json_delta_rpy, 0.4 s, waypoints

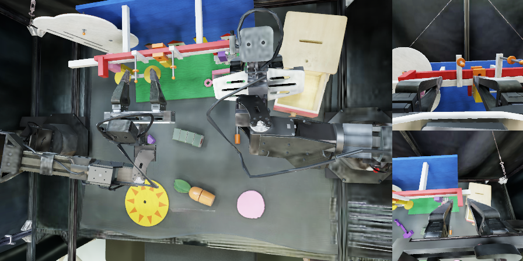R 173 -196 320, 76 3 -65, 4 -100 0, 35. L 150 48 318, 100 -2 10, -2 -100 -3, 50. Camera 1 -209 875, 5 23 -97, 1 -97 -23

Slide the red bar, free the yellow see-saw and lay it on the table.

{"right": {"position": {"x": 0.7, "y": 0.3, "z": -0.6}, "rotation": {"roll": -0.1, "pitch": 0.0, "yaw": 0.0}, "grip": 0.54}, "left": {"position": {"x": -20.5, "y": 70.8, "z": -115.5}, "rotation": {"roll": -0.4, "pitch": -4.1, "yaw": 4.9}}}
